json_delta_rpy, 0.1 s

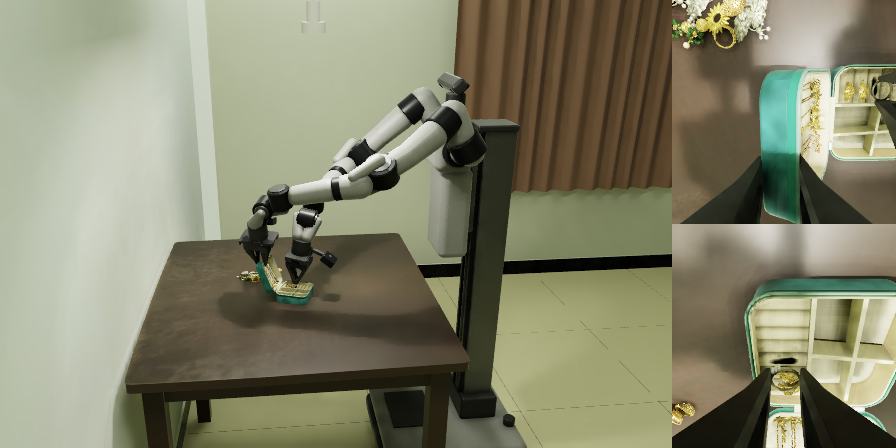R 478 132 46, 14 -6 -99, 34 94 0, 18. L 579 138 110, -6 -20 -98, -95 32 -1, 20. Camera 531 1799 831, -10 -93 -34, -99 10 0

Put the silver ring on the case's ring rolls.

{"right": {"position": {"x": -0.1, "y": -0.2, "z": -2.0}, "grip": 0.14}, "left": {"grip": 0.20}}
